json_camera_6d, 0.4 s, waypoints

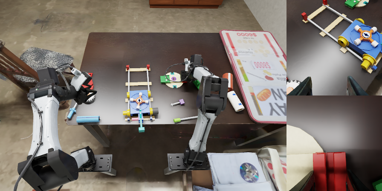R 282 -123 1019, -3 1 100, 100 -3 4, 36. L -245 -28 705, 54 -16 83, 71 61 -35, 41. Camera 843, 2 -51 -86
{"right": {"position": [0.282, -0.123, 1.019], "rotation": [-0.034, -0.999, 0.013, 0.999, -0.033, 0.035], "gripper": 0.036}, "left": {"position": [-0.245, -0.028, 0.705], "rotation": [0.452, -0.775, -0.443, 0.711, 0.612, -0.346], "gripper": 0.041}}

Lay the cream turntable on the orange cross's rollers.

{"right": {"position": [0.272, -0.143, 0.973], "rotation": [-0.033, -0.999, 0.017, 0.999, -0.033, 0.036], "gripper": 0.000}, "left": {"position": [-0.244, -0.028, 0.705], "rotation": [0.451, -0.775, -0.443, 0.711, 0.612, -0.346], "gripper": 0.041}}
